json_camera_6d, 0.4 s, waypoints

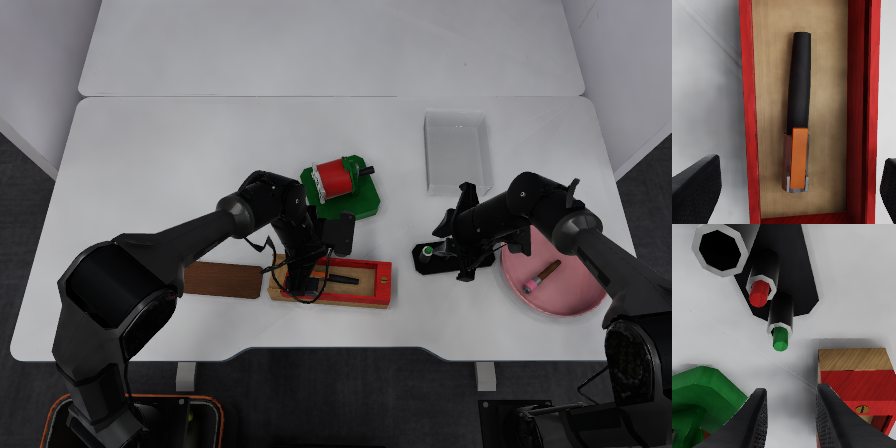R 183 32 811, -39 29 87, -13 92 -36, 26. L -36 79 837, 20 54 82, -13 84 -52, 85. Camera 876, 0 -41 -91
{"right": {"position": [0.183, 0.032, 0.811], "rotation": [0.914, 0.251, 0.319, -0.126, 0.923, -0.365], "gripper": 0.026}, "left": {"position": [-0.036, 0.079, 0.837], "rotation": [0.971, -0.001, -0.237, -0.126, 0.844, -0.522], "gripper": 0.085}}

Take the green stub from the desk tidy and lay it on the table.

{"right": {"position": [0.178, 0.030, 0.828], "rotation": [0.939, 0.241, 0.244, -0.131, 0.910, -0.395], "gripper": 0.026}, "left": {"position": [-0.038, 0.075, 0.819], "rotation": [0.973, -0.005, -0.229, -0.118, 0.844, -0.523], "gripper": 0.086}}
